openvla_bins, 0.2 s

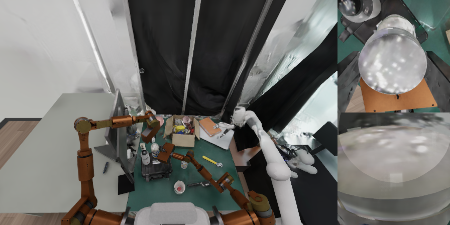R -112 302 1122, -88 -15 44, 42 -66 62, 61. L -120 201 1016, 0 68 74, 53 -62 57, 39. Camera 1329, 0 -68 -74

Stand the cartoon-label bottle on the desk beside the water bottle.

127 127 126 128 128 128 154 128 128 128 128 128 128 84
